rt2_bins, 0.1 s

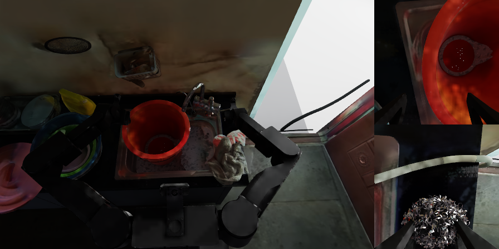R 587 -305 19, 37 4 -93, 8 -100 -1, 42. L 498 270 175, 25 -16 -95, -15 -98 12, 72. Camera -83 -30 1144, 50 -2 -87, -3 -100 0

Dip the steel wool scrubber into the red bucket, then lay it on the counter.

0 128 128 128 128 128 128 50 128 128 128 128 128 128 71
